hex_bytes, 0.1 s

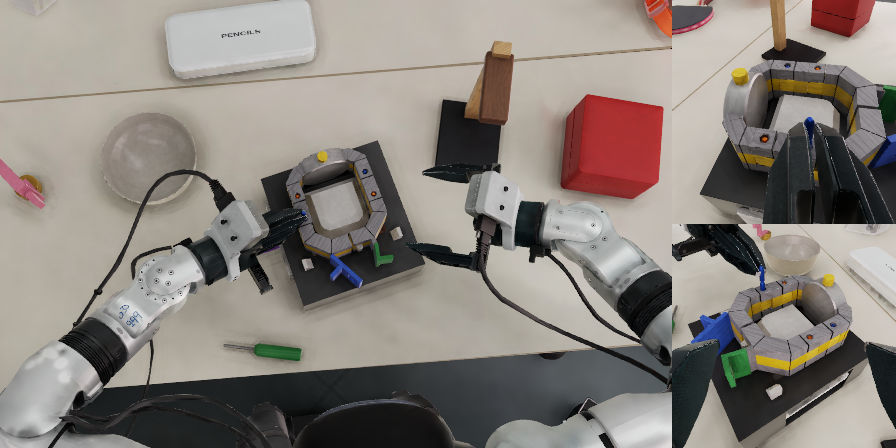R 100 786 210, -92 32 22, 24 1 97, 82. L -47 816 208, 81 31 49, 52 0 -86, 5. Camera 938, 0 97 24, 100 0 0

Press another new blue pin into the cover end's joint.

8008008008008008000007E88028067FF7F87FDFFF
